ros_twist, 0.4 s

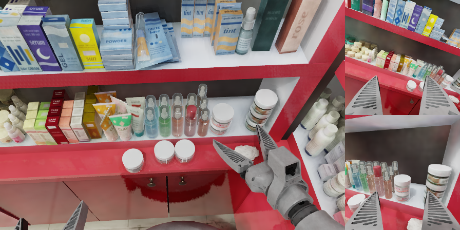R 577 -152 83, 90 29 -31, 31 -95 0, 119. L 364 254 196, 94 -2 -34, 10 -94 32, 119. Camera 226 38 709, 57 -3 -82, -5 -100 0

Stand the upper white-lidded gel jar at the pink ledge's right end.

right_twist: {linear: {x: 0.083, y: 0.015, z: -0.031}, angular: {x: 0.01, y: -0.01, z: 0.46}}
right_gripper: {position: 0.068}
left_twist: {linear: {x: 0.000, y: 0.000, z: 0.000}, angular: {x: 0.00, y: 0.00, z: 0.00}}
left_gripper: {position: 0.119}
